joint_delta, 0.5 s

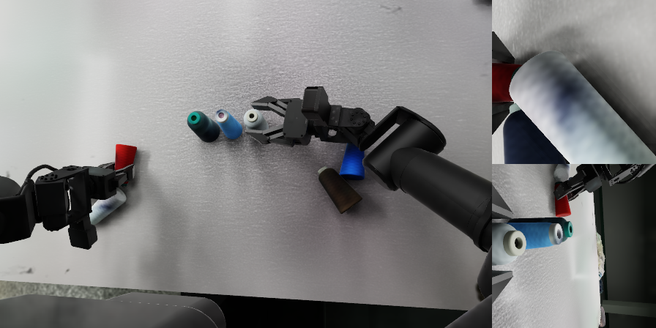R joints 151 -128 -102 -77 -46 -36 38, 346 -105 74, 17 96 -20, 98 -18 -3, 54. L joints 14 63 -29 -131 -96 -34 -52, 249 229 23, 42 -6 -91, 14 99 0, 39. Camera 150 -199 698, 16 17 -97, 1 -98 -17

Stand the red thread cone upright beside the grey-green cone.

R499510499488498502500506 L501507504492510502497461
